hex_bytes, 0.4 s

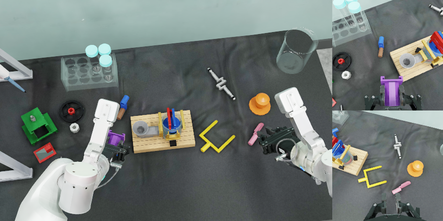R 239 910 385, -33 71 63, 88 0 47, 17. L -131 953 377, 14 75 65, 96 5 -26, 27. Camera 1083, 0 90 44, 100 0 0

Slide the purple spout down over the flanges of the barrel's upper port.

800800800800800800C0B917AB57B893E9056CBFFF
